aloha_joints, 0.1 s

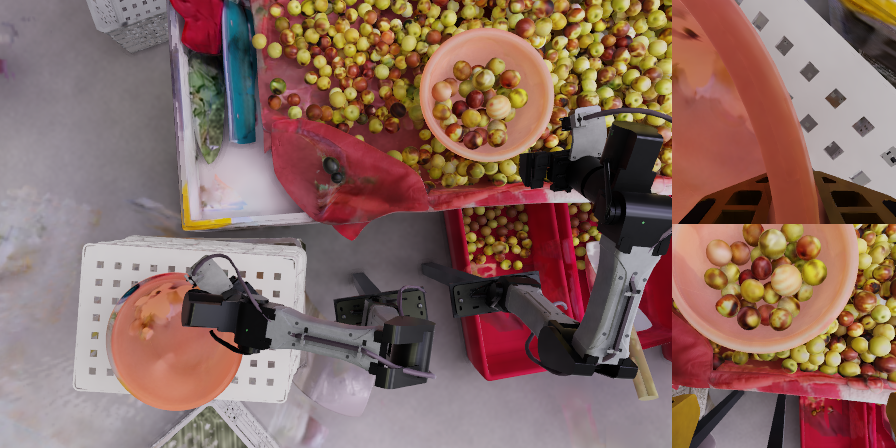R joints -13 77 97 -83 -6 -11, 278 -178 427, 47 1 -88, 2 -100 -1, 94. L joints 73 84 65 -46 1 41, 96 466 261, 11 39 -91, 55 -79 -27, 14. Camera 204 241 1312, 1 -3 -100, -13 -99 2
[1.278, 1.470, 1.130, -0.807, 0.009, 0.721, 0.15, -0.224, 1.347, 1.697, -1.449, -0.106, -0.200, 1.00]

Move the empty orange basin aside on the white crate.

[1.278, 1.459, 1.134, -0.805, -0.003, 0.727, 0.00, -0.224, 1.347, 1.697, -1.449, -0.106, -0.200, 1.00]
